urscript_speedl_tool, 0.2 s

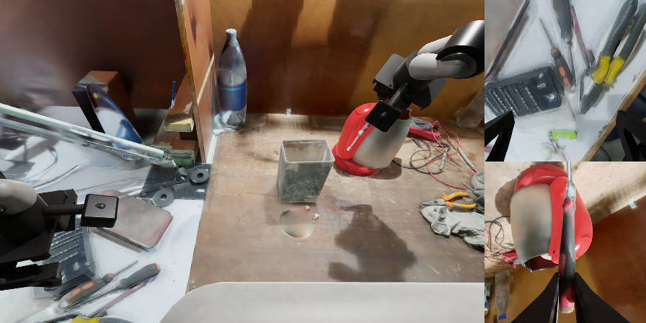R 313 281 450, 13 85 51, -77 -24 59, 13. L -288 376 161, -5 100 -1, 25 0 -97, 89. Base. Camera 557, 0 72 70, 100 0 0

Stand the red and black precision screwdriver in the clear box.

speedl(in_tool([-0.003, 0.043, -0.036, -0.03, -0.15, -0.20]), a=5) # right
rq_move(255) # right
speedl(in_tool([0.000, 0.000, 0.000, 0.00, 0.00, 0.00]), a=5) # left
rq_move(0) # left
set_base([0.000, 0.000, 0.00])
